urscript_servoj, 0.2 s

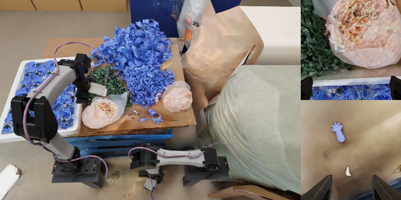R joints 88 178 62 26 1 -62, 11 -76 117, 2 1 -100, 50 86 2, 45. L joints -9 92 76 -66 0 86, 313 261 612, 15 -2 -99, -99 8 -15, 88. Camera -192 -11 1335, 55 -3 -83, -2 -100 3
servoj([1.5399, 3.1018, 1.0787, 0.4616, 0.0204, -1.0740]) # right
rq_move(128) # right
servoj([-0.1551, 1.6024, 1.3318, -1.1479, -0.0003, 1.4950]) # left
rq_move(4) # left

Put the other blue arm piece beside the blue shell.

servoj([1.5694, 3.2366, 1.1715, 0.4711, 0.0031, -1.1718]) # right
rq_move(129) # right
rq_move(1) # left
